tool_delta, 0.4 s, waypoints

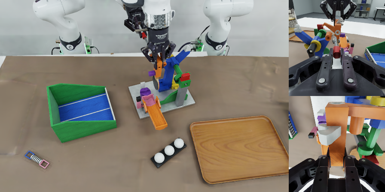R 72 660 617, 8 97 -25, 95 1 32, 23. L 9 668 811, 31 25 -92, -95 -3 -32, 18. Camera 896, 2 82 58, 100 -2 0

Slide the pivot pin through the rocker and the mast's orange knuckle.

R505503515500500500477 L482479503498506503482
